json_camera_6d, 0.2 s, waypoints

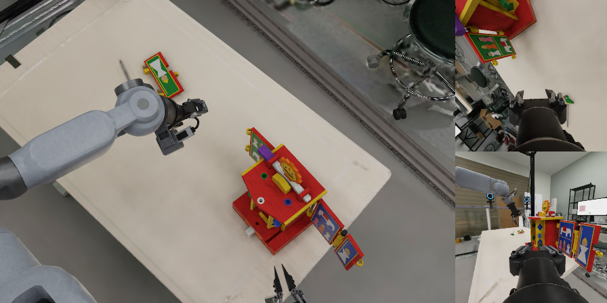R 111 254 1218, -24 -84 49, 97 -22 10, 16. L -82 -83 1363, 29 -1 96, -87 42 27, 68. Camera 1335, 0 -42 -91
{"right": {"position": [0.111, 0.254, 1.218], "rotation": [-0.024, -0.497, -0.867, 0.970, -0.221, 0.100], "gripper": 0.016}, "left": {"position": [-0.082, -0.083, 1.363], "rotation": [0.405, 0.908, -0.109, -0.867, 0.419, 0.268], "gripper": 0.068}}

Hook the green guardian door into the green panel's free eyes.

{"right": {"position": [0.112, 0.254, 1.218], "rotation": [-0.022, -0.497, -0.867, 0.971, -0.218, 0.100], "gripper": 0.015}, "left": {"position": [-0.104, -0.120, 1.405], "rotation": [0.462, 0.877, -0.133, -0.866, 0.478, 0.147], "gripper": 0.069}}
